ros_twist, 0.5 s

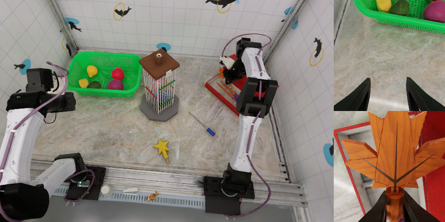R 504 -329 81, 14 6 -99, 53 -85 3, 15. L 231 356 199, 55 12 -83, 21 -98 0, 40. Camera -156 -47 829, 52 2 -85, 8 -100 2

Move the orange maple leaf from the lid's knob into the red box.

right_twist: {linear: {x: -0.009, y: 0.000, z: -0.029}, angular: {x: 0.01, y: 0.04, z: -0.01}}
right_gripper: {position: 0.008}
left_twist: {linear: {x: 0.000, y: 0.000, z: 0.000}, angular: {x: 0.00, y: 0.00, z: 0.00}}
left_gripper: {position: 0.040}
